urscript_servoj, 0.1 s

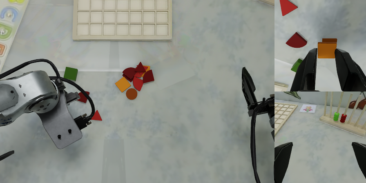R joints 5 -16 -24 -34 17 34 30, 275 -232 110, 93 19 -32, 20 -98 -1, 82. L joints -99 77 -114 -24 8 -2 -57, 203 171 40, -4 4 -100, -49 87 6, 23. Camera 151 5 686, 13 1 -99, 3 -100 0
servoj([0.0910, -0.2829, -0.4220, -0.5850, 0.3015, 0.5927, 0.5193]) # right
rq_move(0) # right
servoj([-1.7265, 1.3442, -1.9867, -0.4169, 0.1450, -0.0329, -0.9971]) # left
rq_move(182) # left

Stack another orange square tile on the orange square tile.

servoj([-1.7287, 1.3709, -1.9990, -0.4037, 0.1777, -0.0981, -0.9863]) # left
rq_move(216) # left
